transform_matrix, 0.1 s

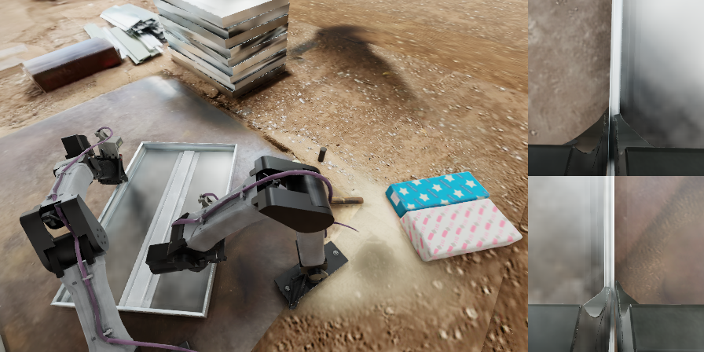R 194 -39 41, 50 -41 -76, -60 -80 3, 2. L 617 125 26, 54 -42 -72, -59 -81 2, 2. Camera -115 9 714, 53 -35 -78, -55 -84 0
right matrix: 0.624 -0.600 0.500 0.194 -0.442 -0.799 -0.407 -0.039 0.644 0.033 -0.764 0.041; gripper: 0.002
left matrix: 0.593 -0.593 0.545 0.617 -0.417 -0.805 -0.422 0.125 0.689 0.023 -0.725 0.026; gripper: 0.002

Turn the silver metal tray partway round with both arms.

right matrix: 0.566 -0.632 0.530 0.200 -0.470 -0.775 -0.422 -0.034 0.678 -0.010 -0.735 0.032; gripper: 0.000
left matrix: 0.523 -0.629 0.575 0.631 -0.427 -0.777 -0.462 0.115 0.737 -0.004 -0.675 0.035; gripper: 0.000
